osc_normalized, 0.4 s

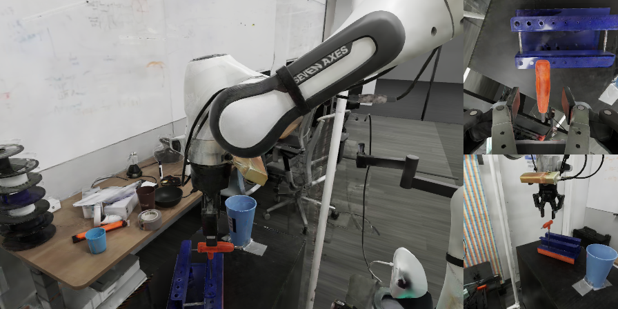R 469 104 203, 0 1 -100, 49 -87 -1, 50. Camera 192 527 581, 45 -81 -37, -88 -48 0

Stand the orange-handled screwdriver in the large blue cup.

[0.000, 0.001, -0.059, 0.000, 0.000, 0.000, -0.12]
